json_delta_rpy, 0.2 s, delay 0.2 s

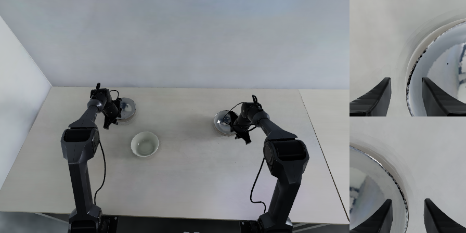R 407 -260 65, 8 4 -100, -92 -39 -9, 33. L 481 317 63, 13 -4 -99, 96 -26 13, 33. Camera -88 4 936, 56 2 -83, 2 -100 -1

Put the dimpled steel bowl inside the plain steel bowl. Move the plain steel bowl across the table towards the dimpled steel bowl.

{"right": {"grip": 0.00}, "left": {"grip": 0.00}}
